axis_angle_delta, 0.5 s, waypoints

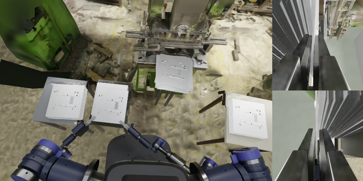R 290 149 105, 61 79 -1, 1 -2 -100, 4. L 318 362 105, 73 -68 -1, 0 -2 100, 3. Camera 71 50 1347, 36 0 -93, 3 -100 2

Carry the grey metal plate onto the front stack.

right position: 0.6 -2.3 5.6; rotation: 0.92 0.40 -0.06 0.9; gripper: 0.0
left position: 0.5 -2.3 5.7; rotation: -1.00 0.03 0.09 1.1; gripper: 0.0
